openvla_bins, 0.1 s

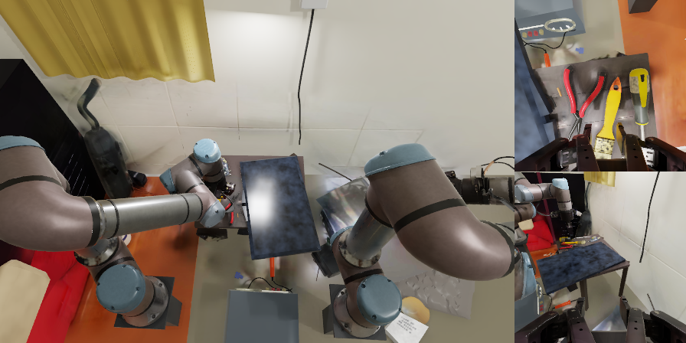R 510 63 904, -74 5 67, 41 -76 51, 50. L -147 90 1114, 1 49 87, -99 -13 9, 36. Camera 1044, 0 -55 -83

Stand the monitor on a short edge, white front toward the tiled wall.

128 128 128 128 128 128 147 141 137 119 135 119 107 147
